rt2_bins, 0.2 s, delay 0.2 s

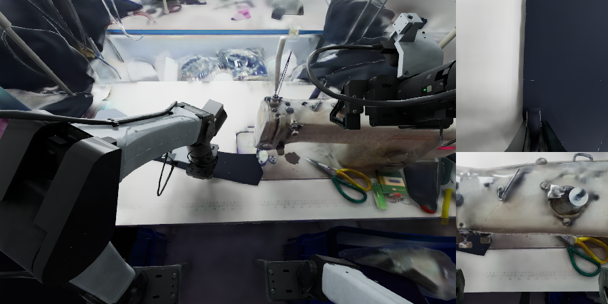R 269 -250 306, 45 1 -89, 0 -100 -1, 98. L 285 44 19, -5 -6 -100, 97 -25 -3, 9. Camera 64 -1 561, 47 -3 -88, -3 -100 2

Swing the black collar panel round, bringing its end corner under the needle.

0 128 128 128 128 128 128 0 128 128 128 128 128 128 247
